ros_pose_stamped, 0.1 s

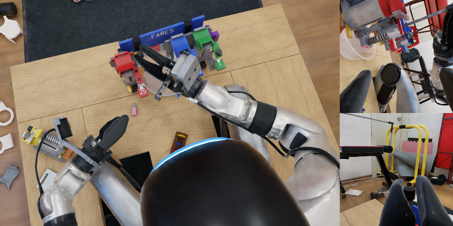R 348 -3 468, 78 59 21, 60 -80 4, 12. L 267 95 359, 49 -87 -4, -32 -22 92, 83. Camera 118 34 942, 21 -9 -97, -38 -92 0
right_pose: {position: {x: 0.3481, y: -0.0035, z: 0.4678}, orientation: {x: -0.590, y: -0.212, z: -0.744, w: 0.233}}
right_gripper: {position: 0.0123}
left_pose: {position: {x: 0.2671, y: 0.0954, z: 0.3588}, orientation: {x: 0.719, y: 0.042, z: 0.303, w: 0.624}}
left_gripper: {position: 0.0833}

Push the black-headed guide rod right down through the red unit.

right_pose: {position: {x: 0.3396, y: 0.0079, z: 0.4759}, orientation: {x: -0.573, y: -0.215, z: -0.750, w: 0.251}}
right_gripper: {position: 0.0000}
left_pose: {position: {x: 0.2662, y: 0.0904, z: 0.3626}, orientation: {x: 0.712, y: 0.041, z: 0.299, w: 0.634}}
left_gripper: {position: 0.0846}
